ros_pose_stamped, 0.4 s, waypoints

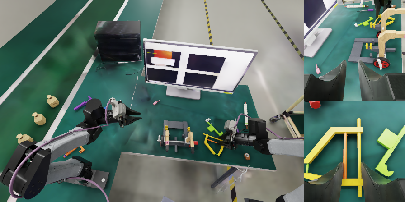R 295 -206 28, 20 84 -51, 97 -23 1, 30. L 260 212 212, 35 -94 -2, -92 -33 -22, 19. Camera -141 80 869, 60 11 -79, 18 -98 0
right_pose: {position: {x: 0.2946, y: -0.2061, z: 0.0279}, orientation: {x: -0.678, y: -0.542, z: -0.393, w: 0.304}}
right_gripper: {position: 0.0296}
left_pose: {position: {x: 0.2599, y: 0.2118, z: 0.2117}, orientation: {x: 0.536, y: -0.472, z: 0.616, w: 0.332}}
left_gripper: {position: 0.0194}

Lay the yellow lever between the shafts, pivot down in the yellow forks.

right_pose: {position: {x: 0.2955, y: -0.2074, z: 0.0198}, orientation: {x: -0.686, y: -0.540, z: -0.383, w: 0.302}}
right_gripper: {position: 0.0000}
left_pose: {position: {x: 0.2597, y: 0.2118, z: 0.2115}, orientation: {x: 0.536, y: -0.472, z: 0.615, w: 0.333}}
left_gripper: {position: 0.0188}
